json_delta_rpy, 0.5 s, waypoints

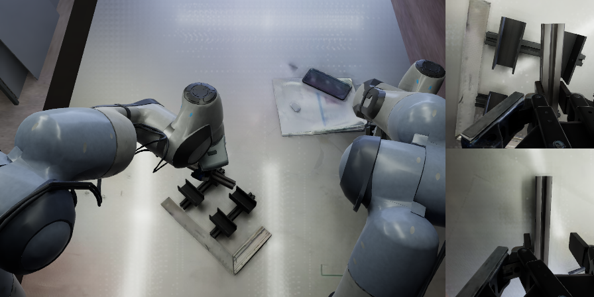R 613 -522 66, -1 0 -100, 28 96 0, 49. L 461 -16 120, 0 -3 -100, 90 -44 1, 22. Camera -59 -81 1105, 52 3 -85, 6 -100 0

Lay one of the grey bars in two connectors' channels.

{"right": {"rotation": {"roll": 0.0, "pitch": -0.2, "yaw": -0.1}}, "left": {"position": {"x": -1.1, "y": -44.4, "z": -30.8}, "rotation": {"roll": 1.6, "pitch": -0.1, "yaw": -14.2}, "grip": 0.00}}
